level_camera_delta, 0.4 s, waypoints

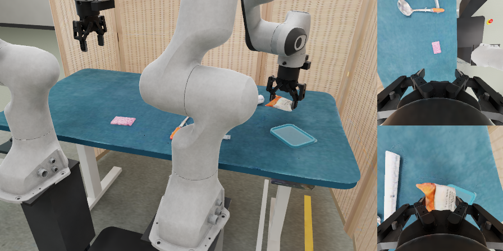R 357 480 1006, -1 100 0, 74 0 -68, 77. L -341 271 1043, -2 100 -1, -38 -1 -93, 85. Camera 576, 0 50 87, 100 0 0

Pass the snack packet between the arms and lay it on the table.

R466489505500512508500 L526504502491481495470
